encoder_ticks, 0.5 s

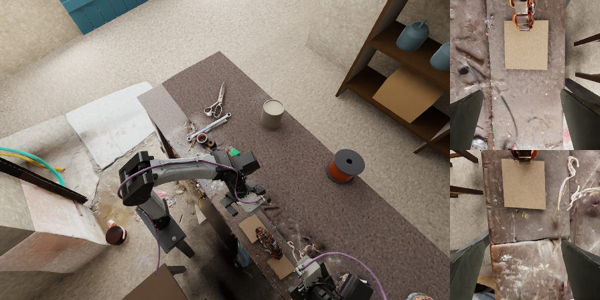R joints 12 75 48 -47 -37 -66, 226 -187 99, 10 63 -77, 99 -14 2, 86. L joints -22 88 64 -48 39 69, 263 114 125, -2 -67 -74, -99 11 -7, 86. Camera 33 -31 972, 34 38 -86, 74 -67 0
2180,2896,2594,1512,1630,1301,86,1795,3055,2781,1500,2491,2833,86

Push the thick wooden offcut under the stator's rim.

2145,2878,2630,1461,1593,1227,87,1795,3055,2781,1500,2491,2833,87
